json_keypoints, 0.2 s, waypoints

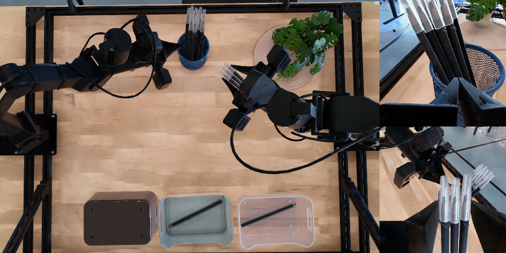R 121 -77 236, 57 67 -47, 81 -56 18, 29. L 227 47 106, 33 -86 -39, -94 -35 0, 0. Camera -19 12 859, 4 1 -100, -2 -100 -1
{"right": {"points": [52.2, -157.3, 292.4, 101.2, -63.3, 231.1, 140.6, -90.7, 240.0]}, "left": {"points": [187.3, 150.8, 152.5, 217.3, 43.8, 106.1, 236.0, 50.9, 106.1]}}

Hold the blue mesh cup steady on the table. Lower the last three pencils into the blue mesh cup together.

{"right": {"points": [83.7, -124.0, 301.4, 168.1, -43.9, 270.4, 180.6, -59.5, 270.6]}, "left": {"points": [186.3, 150.8, 151.6, 216.5, 44.7, 103.5, 235.2, 51.9, 103.5]}}
